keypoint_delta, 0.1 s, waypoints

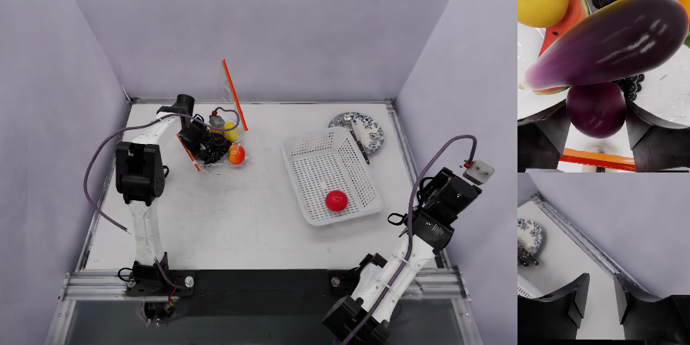R 492 698 361, 66 35 67, 71 0 -70, 34. L -234 886 636, 28 92 28, 61 6 -79, 70. Camera 944, -1 86 52, 100 1 0

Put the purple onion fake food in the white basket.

R501500500496499504503499498 L500430510475498532524502468
